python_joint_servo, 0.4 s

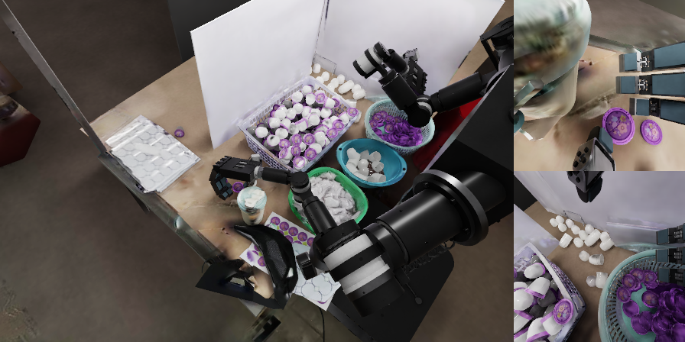R joints 127 -94 -78 -83 99 -137 -59, 347 -462 246, 79 2 -61, 61 -1 79, 114, tips -112 -40 144, -161 -173 131, -136 -196 130, -110 -214 123. L joints -92 -90 -83 72 -91 48 -66, 517 289 68, -33 27 -90, 55 83 5, 32, tips -108 63 133, -112 116 124, -76 120 128, -54 141 122. Camera 53 681 1208, 35 -38 -86, -74 -68 0
right.servo_j([2.211, -1.646, -1.361, -1.455, 1.728, -2.383, -1.022])
right.gripper.move(0.114)
right.move_thumb(-0.112, -0.040, 0.144)
right.move_index(-0.161, -0.173, 0.131)
right.move_middle(-0.136, -0.196, 0.130)
right.move_ring(-0.110, -0.214, 0.123)
left.servo_j([-1.603, -1.570, -1.448, 1.255, -1.589, 0.841, -1.144])
left.gripper.move(0.032)
left.move_thumb(-0.108, 0.063, 0.133)
left.move_index(-0.112, 0.116, 0.124)
left.move_middle(-0.076, 0.120, 0.128)
left.move_ring(-0.054, 0.141, 0.122)

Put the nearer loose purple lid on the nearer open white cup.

right.move_middle(-0.136, -0.195, 0.131)
right.move_ring(-0.109, -0.214, 0.123)
left.servo_j([-1.561, -1.560, -1.417, 1.308, -1.602, 0.793, -1.119])
left.gripper.move(0.031)
left.move_thumb(-0.107, 0.063, 0.133)
left.move_index(-0.112, 0.115, 0.125)
left.move_ring(-0.055, 0.141, 0.122)
